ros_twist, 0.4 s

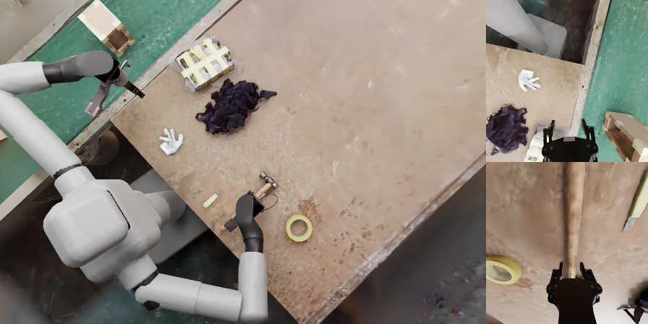R 402 -226 41, 13 1 -99, -12 99 -1, 44. L 271 397 197, 0 0 -100, -33 94 0, 69. Camera 399 -128 1449, 4 4 -100, 80 -60 0

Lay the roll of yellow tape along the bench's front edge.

right_twist: {linear: {x: 0.001, y: 0.000, z: 0.043}, angular: {x: 0.01, y: 0.00, z: 0.00}}
right_gripper: {position: 0.050}
left_twist: {linear: {x: 0.000, y: 0.000, z: 0.000}, angular: {x: 0.00, y: 0.00, z: 0.00}}
left_gripper: {position: 0.070}
